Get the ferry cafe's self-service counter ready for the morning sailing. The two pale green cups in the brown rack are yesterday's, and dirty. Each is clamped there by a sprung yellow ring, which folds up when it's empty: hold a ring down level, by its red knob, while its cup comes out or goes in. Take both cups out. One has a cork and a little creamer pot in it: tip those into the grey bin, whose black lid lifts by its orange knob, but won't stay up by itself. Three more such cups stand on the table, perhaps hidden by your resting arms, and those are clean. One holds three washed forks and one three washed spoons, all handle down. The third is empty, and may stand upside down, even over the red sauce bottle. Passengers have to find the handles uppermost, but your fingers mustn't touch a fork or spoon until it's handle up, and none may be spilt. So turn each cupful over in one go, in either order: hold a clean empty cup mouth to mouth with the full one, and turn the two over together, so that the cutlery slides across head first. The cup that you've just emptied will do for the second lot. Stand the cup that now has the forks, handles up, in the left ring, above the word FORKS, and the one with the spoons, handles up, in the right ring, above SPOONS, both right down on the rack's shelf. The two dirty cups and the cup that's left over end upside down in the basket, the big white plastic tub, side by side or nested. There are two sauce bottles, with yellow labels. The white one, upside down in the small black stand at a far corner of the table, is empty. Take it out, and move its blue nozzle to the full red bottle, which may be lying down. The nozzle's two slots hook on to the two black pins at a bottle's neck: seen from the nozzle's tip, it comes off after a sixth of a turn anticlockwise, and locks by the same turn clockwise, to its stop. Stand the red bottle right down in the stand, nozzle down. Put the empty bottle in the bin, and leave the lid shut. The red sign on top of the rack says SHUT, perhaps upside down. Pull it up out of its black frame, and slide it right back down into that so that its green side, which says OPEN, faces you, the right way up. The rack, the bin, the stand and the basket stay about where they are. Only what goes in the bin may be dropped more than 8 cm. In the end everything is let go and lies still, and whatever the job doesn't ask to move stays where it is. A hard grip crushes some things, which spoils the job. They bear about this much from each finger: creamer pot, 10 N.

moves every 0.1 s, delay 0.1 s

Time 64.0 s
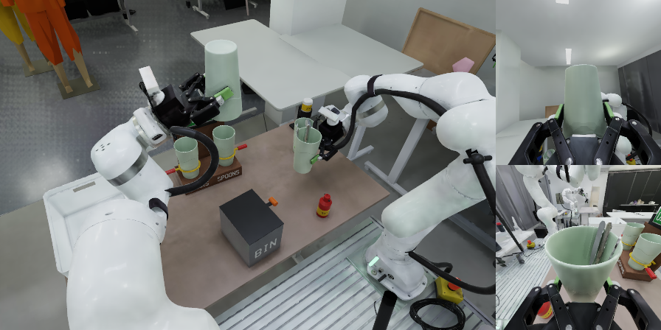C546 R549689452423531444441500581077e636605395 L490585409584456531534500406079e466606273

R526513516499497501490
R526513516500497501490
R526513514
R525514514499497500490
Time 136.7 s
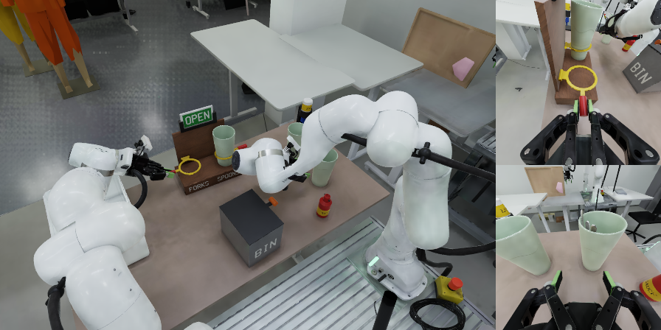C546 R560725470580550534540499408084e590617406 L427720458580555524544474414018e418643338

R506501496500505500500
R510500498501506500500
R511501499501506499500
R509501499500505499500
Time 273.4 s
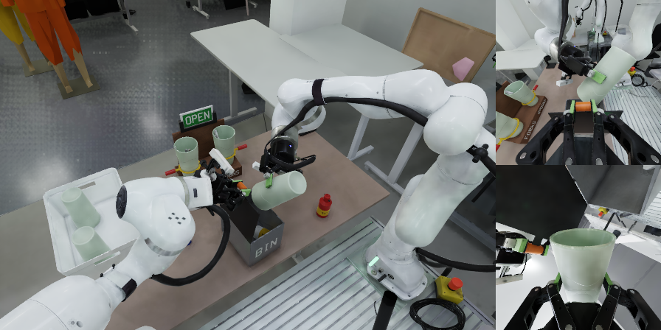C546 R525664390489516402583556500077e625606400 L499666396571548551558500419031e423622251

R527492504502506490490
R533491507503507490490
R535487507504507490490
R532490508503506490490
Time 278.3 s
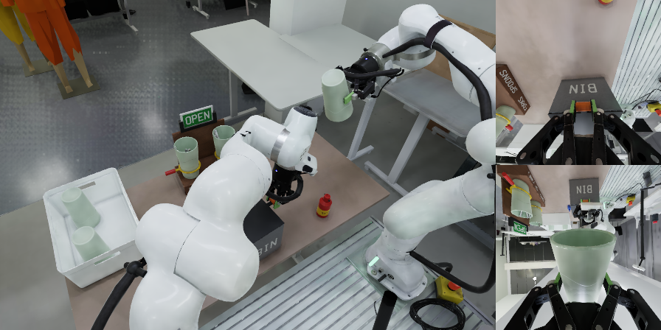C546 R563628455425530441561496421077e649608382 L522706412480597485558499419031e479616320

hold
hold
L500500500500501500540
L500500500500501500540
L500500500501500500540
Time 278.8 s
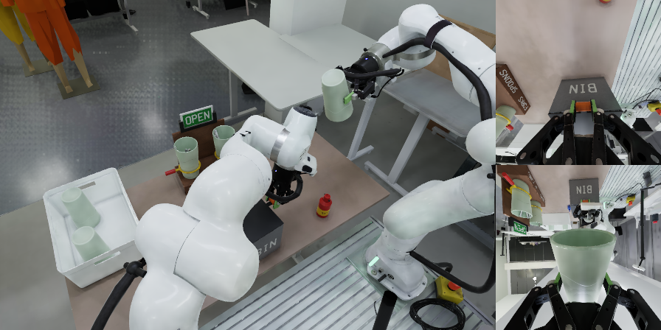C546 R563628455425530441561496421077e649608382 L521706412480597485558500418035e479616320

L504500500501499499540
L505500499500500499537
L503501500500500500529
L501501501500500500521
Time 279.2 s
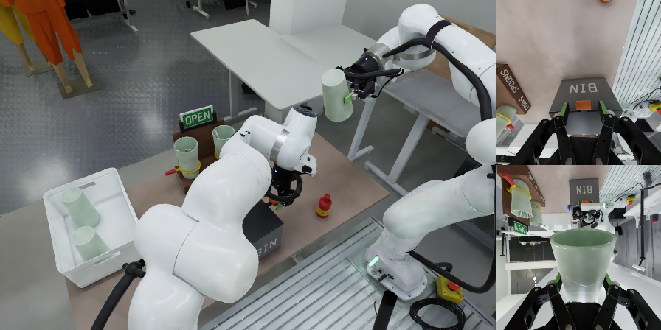C546 R563628455425530441561496421077e649608382 L521706412480597486558500418067e478616319

L501500501500500500512
hold
hold
hold
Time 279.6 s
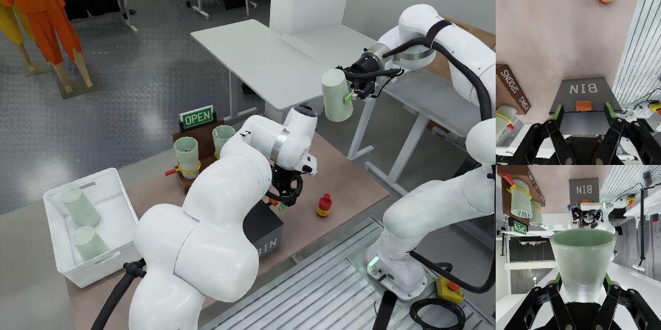C546 R563628455425530441561496421077e648607383 L522706412480597486558500418083e479616320

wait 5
R489505504 L503486502
R477510508499500499490 L506472504
R473512509 L507463505501500498500
R478509507 L506466505502500496500
R483506505500501500490 L504468504502500495500
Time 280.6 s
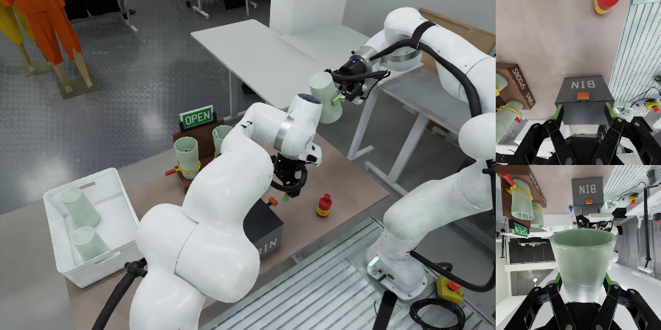C546 R555632457425530441561494421077e646607387 L524695414482597487558500418083e479616319

R490504502 L502480501
R487506501 L500479502502501497500
R485506501 L498475504504501495500
R479509501 L496462504505501493500
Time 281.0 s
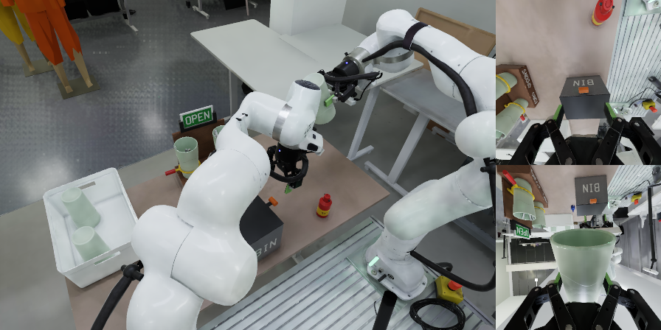C546 R549634458425530441560494420077e644606388 L525685416487599491557500418083e478615318

R487506501 L496476500502501495500
R489505498499500500490 L496483500502500496500
R487505495 L495479503503500495500
R480509493 L490464503505501493500
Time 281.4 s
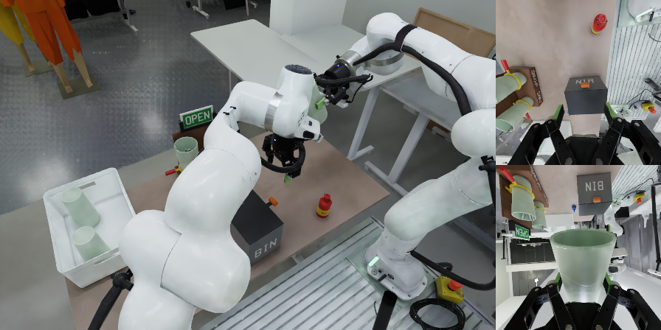C546 R543636458425530441560493421077e643606390 L524674417494600495557500418083e475612314

R487506497 L492476499502501495500
R491504495 L494482499502501496500
R489504491 L493478502503501495500
R483507486 L488464502505500493500
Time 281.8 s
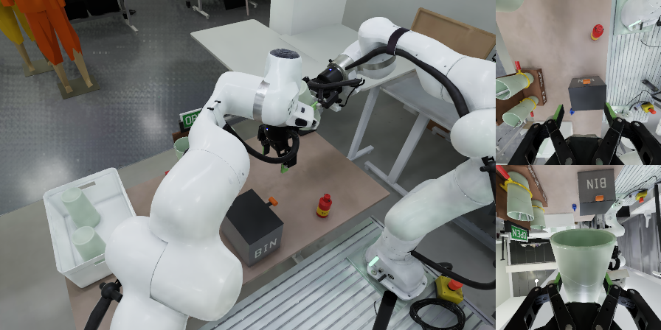C546 R538639456425530441560493421077e642606390 L521663418502600500556499417083e471610310

R489505491 L491477499503500495500
R493504491 L495483499502501496500
R492504487 L495478501503501495500
R487506482 L489464502505501493500
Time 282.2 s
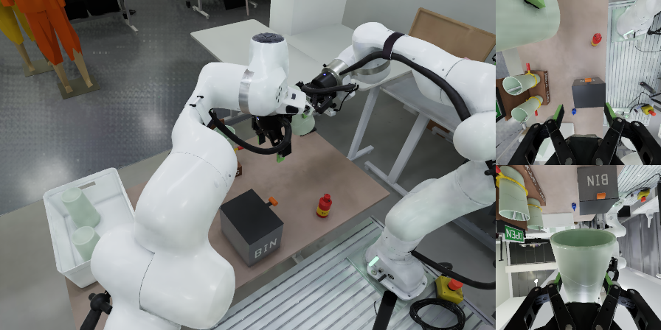C546 R533641451425530440560493421077e642606389 L518652418509599505556499417083e468609306

R492503490 L491477498503501495500
R494502490 L494483499502501496500
R492503486 L495477502503501495500
R488506480 L490463502505500493500
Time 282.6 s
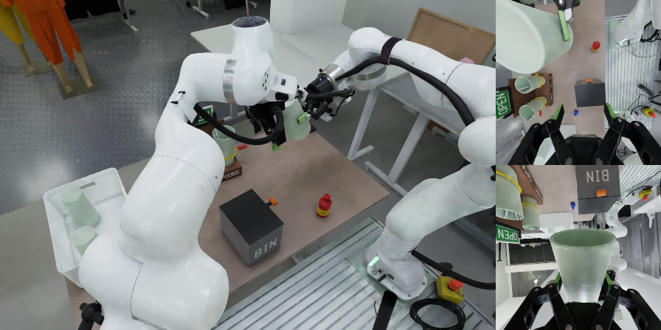C546 R529642446425530440561493421077e643606386 L514641419517598510555499416083e466608303

R493504489 L492477498502500496500
R495503490 L496482500502501496500
R493503486 L496476503504501494500
R490505480 L491464503505501493500
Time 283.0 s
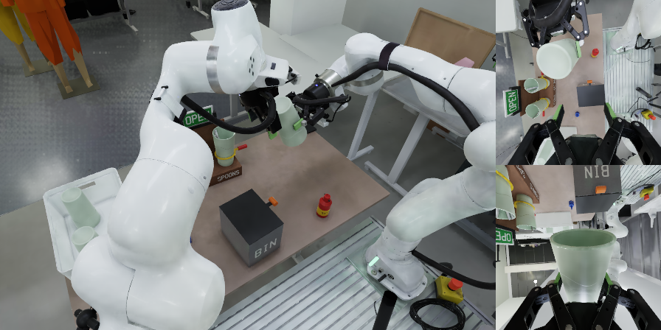C546 R525644441425530440560493421077e645607384 L512630419524596515555499416083e465607302

R494503488 L493478499502501496500
R494503488 L501490504502501496500
R492504484501500501490 L504495510503501495500
R490506481 L501492509504500495500
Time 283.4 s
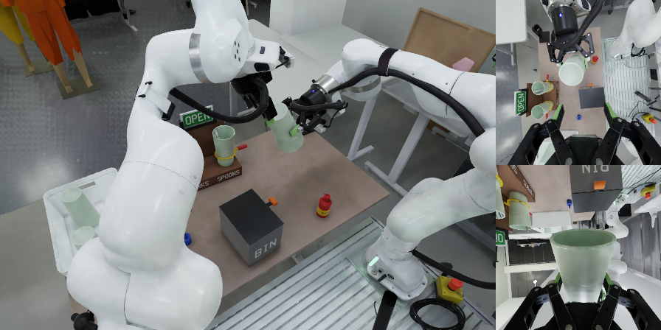C546 R522645435425530440561493421077e646607382 L510621421531593519554499416083e464607302

R495503490 L500495503502500497500
R497502494 L503503501
R496502493 L504509501
R495503490 L504510503
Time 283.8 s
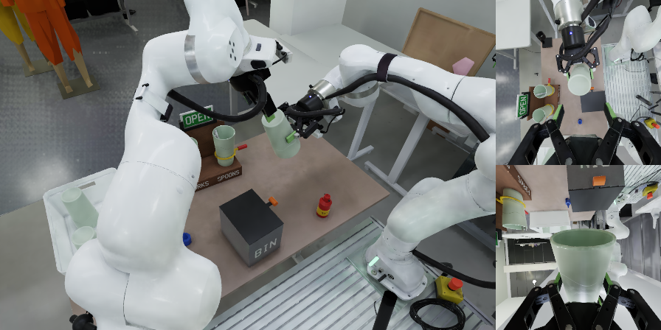C546 R519647430425530441561494421077e647608380 L511621423535591521554499416083e463607302

R496502492 L503507502
R497501493501500501490 L502506501
R497502494 L502507500501500499500
R497502493 L502507501
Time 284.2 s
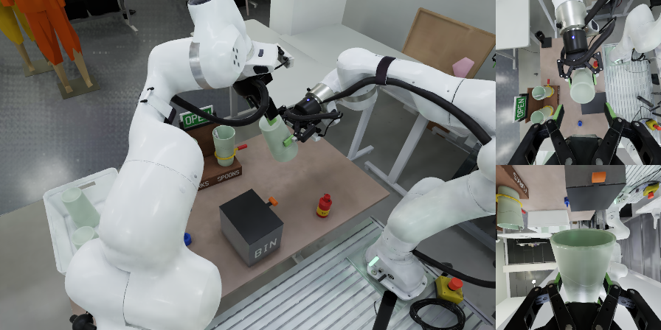C546 R517648427425530441561495421077e648608379 L512624424535591521554499416083e463607301

R498502494 L502506500
R499501497 L502502500
hold
hold
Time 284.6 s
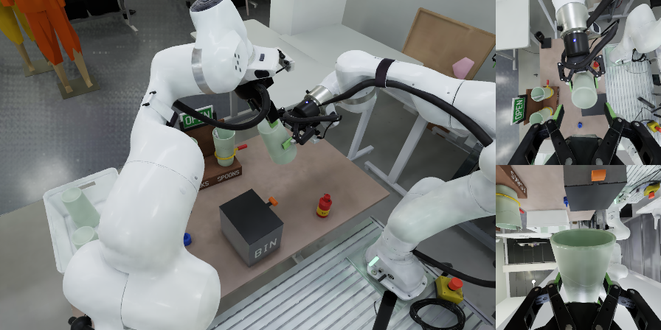C546 R517648426425530441561495421077e648608379 L513626424535591522554499416083e463607300

hold
hold
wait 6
L504510501499500502500
L508518502498500505500
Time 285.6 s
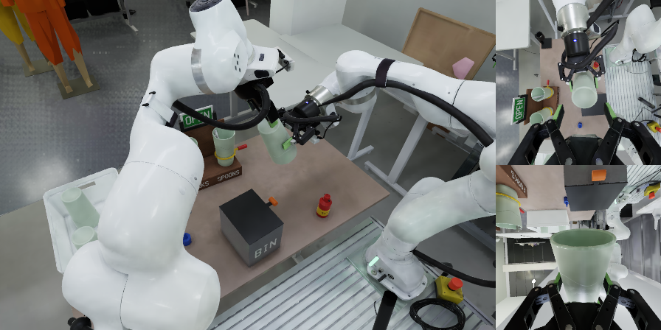C546 R517648425425530441561495421077e648608379 L513626424535591522554499416083e463607300

L507515504499499504500
L506510505
L502510503
L504513503
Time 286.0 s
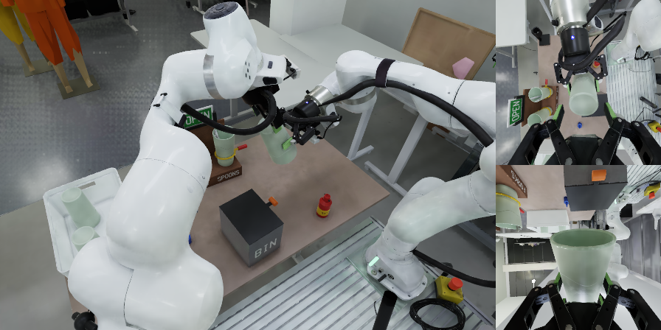C546 R517648425425530441561495421077e648608379 L516632425532592521554500416083e464607301

L504510503
L502504502
L501504501
L502506502
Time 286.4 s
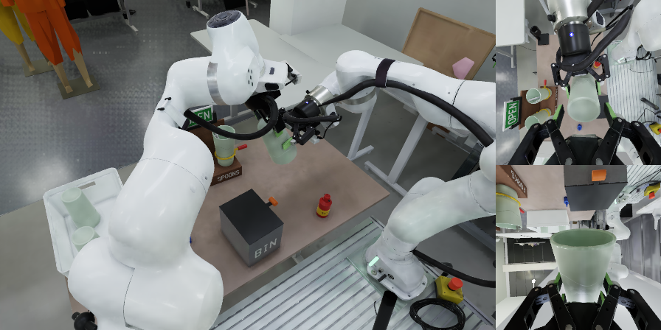C546 R517648425425530441561495421077e648608379 L517635426532592521554500416083e464607301

L502508502
L502507502
L502505502
L502503501
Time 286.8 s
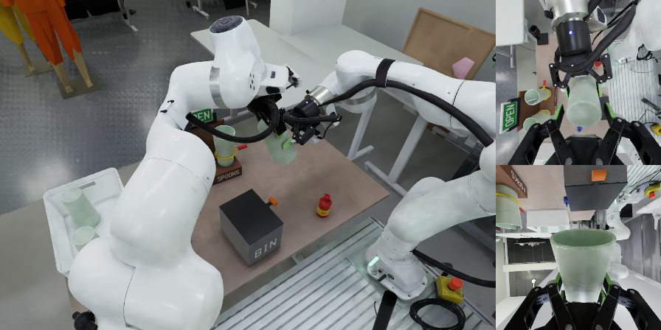C546 R517648425425530441561495421077e648608379 L518638426532592521554500416083e464607301

hold
hold
hold
hold
L500500501500500501460
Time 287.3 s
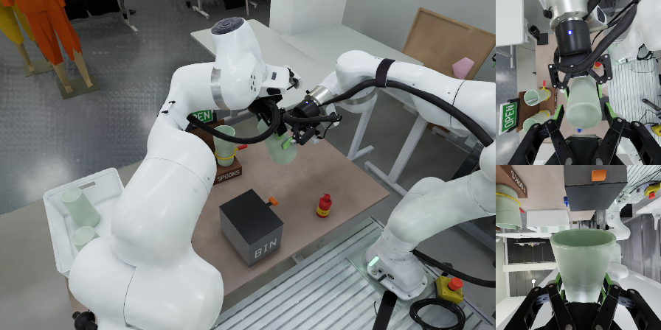C546 R517648425425530441561495421077e648608379 L518639426532592521554500416083e464607301

L500500501500500500460
L500499501500500500460
L500500500500500500460
L500500500500500500460
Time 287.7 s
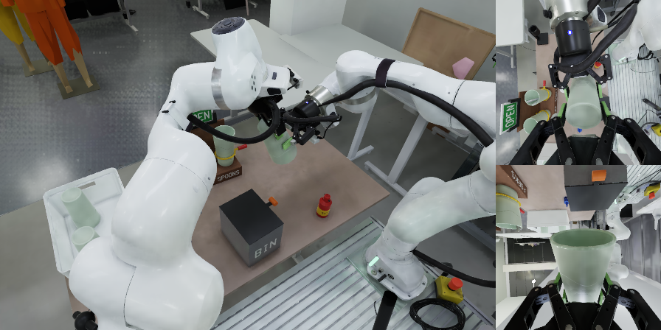C546 R517648426425530441561495421077e648608379 L518639426532593521554501416070e464607301

L500500500500500500460
L500500500500500500460
hold
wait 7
R500499499500500500514
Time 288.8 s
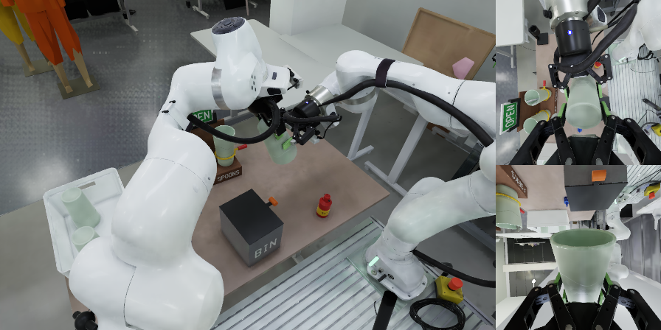C546 R517648426425530441561495421077e648608379 L518639426532593521554501416070e464607301

R500499499500500500506
R500500499500500500507
hold
R499501502
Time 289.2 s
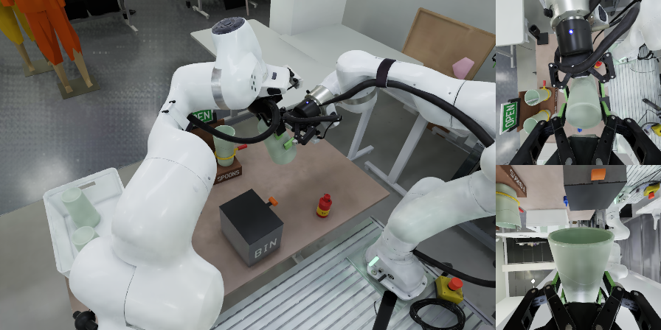C546 R517648425425530441561495421083e649608378 L518639427532593521554501416070e464607301

hold
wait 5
R508497506
R515493512
R522489515
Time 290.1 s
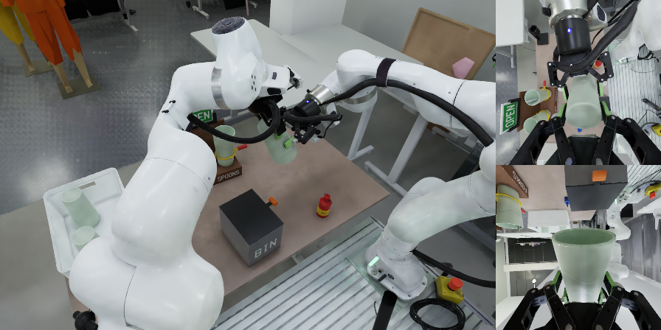C546 R519647428425530441560495420083e649608378 L518639427532593521554501416070e464607301

R522489513
R521490513
R521491514
R521492514503499497500 L485504500499500502490
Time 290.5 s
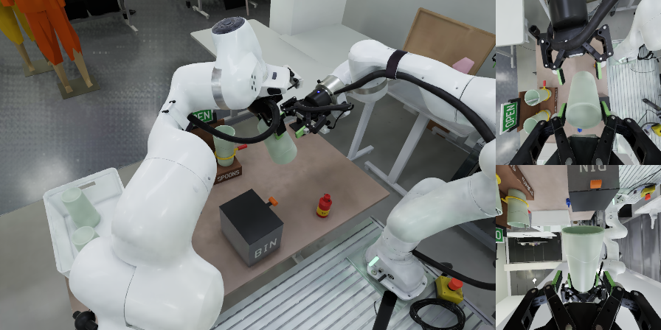C546 R527643434425530441560495420083e650608378 L518639427532593521554501416070e464607301

R521493513505499494500 L471509501498499503490
R520498510507499491500 L463511500498498503490
R522505508508499489500 L467509499499499503490
R518515503509499489500 L469509498498499504490
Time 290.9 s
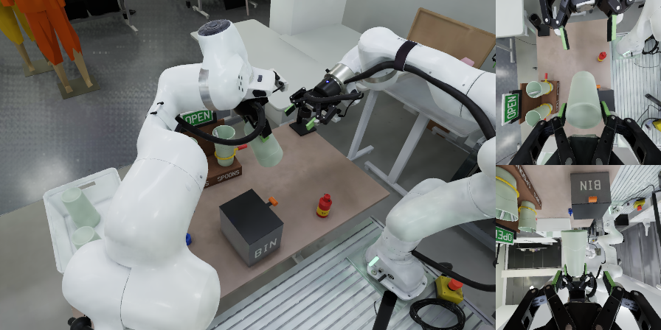C546 R535641439429541444561496420083e650609378 L507642427528594519556501417070e463607300

R514519499509499489500 L467509499498498504490
R510523496509499489500 L466509499498498504490
R509523496509499489500 L467508498498498504490
R508523495509498489500 L466507497498498504490
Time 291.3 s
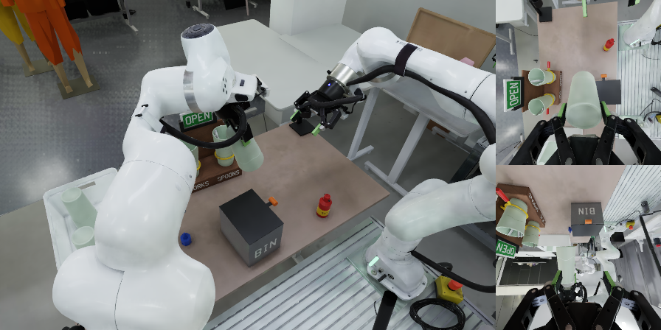C546 R541651439439562450562497421083e650609374 L491646426521596517558502419070e461606298

R507523495510498489500 L466507497498499504490
R506522495510499490500 L466506495498499505490
R507522494510499490500 L466506495498498505490
R507523494510498490500 L467505495498498504490
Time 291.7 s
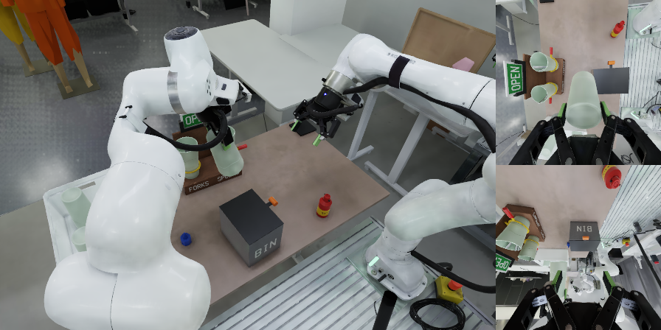C546 R543660437451577458564498423083e650610371 L477649425514598515560504420070e459606297

R506522495510498490500 L466506495498498504490
R506522496510498490500 L466505494498498504490
R507522495510498490500 L467504494498498504490
R506521494510498490500 L466504493497498504490
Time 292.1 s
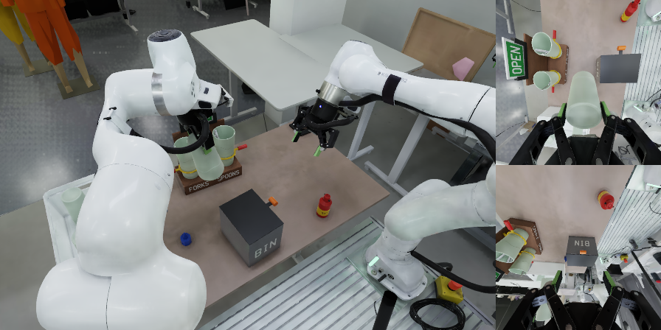C546 R545668435464587467566499425083e649611368 L464651423509599513562505422070e458606296

R505521495510498490500 L466504493497497504490
R506521495510498490500 L467504494498497504490
R506521495510498491500 L467504494498498504490
R506520495511498491500 L466505493498498504490
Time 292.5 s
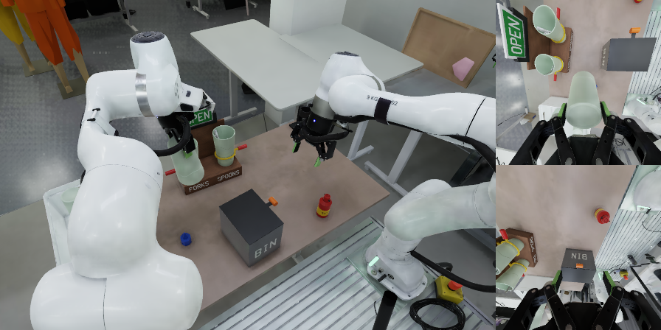C546 R547677432479595478569499428083e649613364 L450653420503599510565506425070e456606296

R506519494511498491500 L466504493498498504490
R506520494511498491500 L467505493498498503490
R507520495511498491500 L467505492498497503490
R507519495511497491500 L466506492498497503490
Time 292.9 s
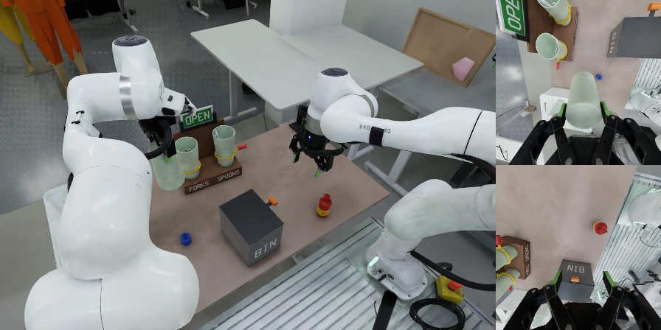C546 R549687429494600495572501431083e648615359 L434655417497600506568507427070e455606295

R506518494511497491500 L467506493499498503490
R506518495511498491500 L468507494499498503490
R506518494511497491500 L467507494499498503490
R507517494511497492500 L467508493499498502490
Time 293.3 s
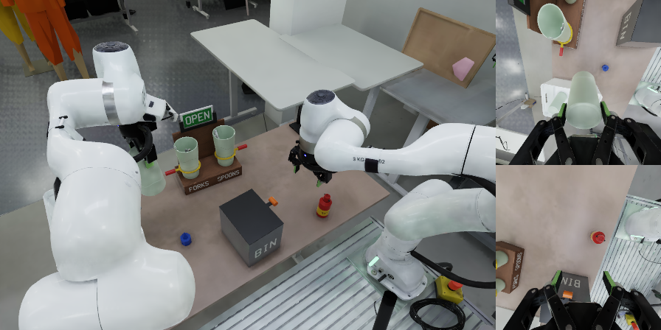C546 R551694427507599509575501434083e648616356 L421658414493600505570508429070e454606295

R507517494511498492500 L467509494499497502490
R507517494512497492500 L467511495498497501490
R506517494512497492500 L469511496498498501490
R506516494512497492500 L468512496499498501490
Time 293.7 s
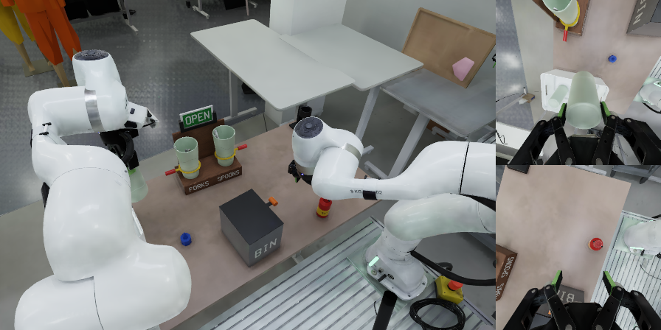C546 R554702423520594527578501438083e647618352 L406662410491600502573508432070e452606296

R506516494511497492500 L469513496500498501490
R506516494511497492500 L470516496500498500490
R506516495512498492500 L471518497499497499490
R505516495512498492500 L473521498499497498490
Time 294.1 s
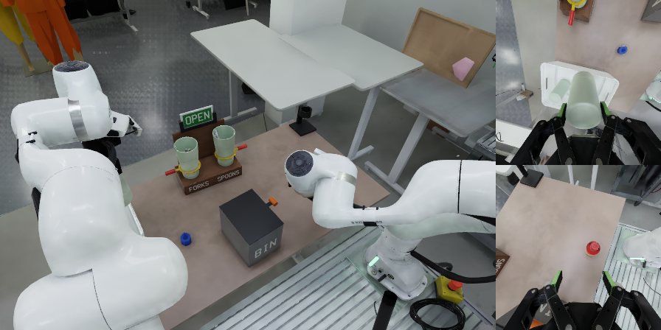C546 R556708420528587541581501441083e645620349 L395668408490600501575508435070e451607298

R505516494512497492500 L474522499
R506515495511497492500 L477524500500498498490
R507515495512497493500 L480526500501498497490
R507514495512498493500 L483529501501498496490
